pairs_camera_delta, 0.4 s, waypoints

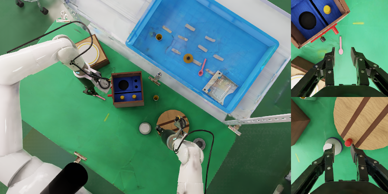R 72 165 1436, -21 -12 97, 71 66 24, 34. L -227 -33 1374, 13 33 94, -49 84 -23, 34. Camera 1539, 0 -16 -99

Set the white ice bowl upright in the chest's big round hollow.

R: position x=-5 y=+1 z=-28 rotation rx=-5.1 ry=-8.4 rz=+28.9 grip=+8 | L: position x=+1 y=+2 z=+0 rotation rx=-0.1 ry=+0.1 rz=+0.2 grip=+3
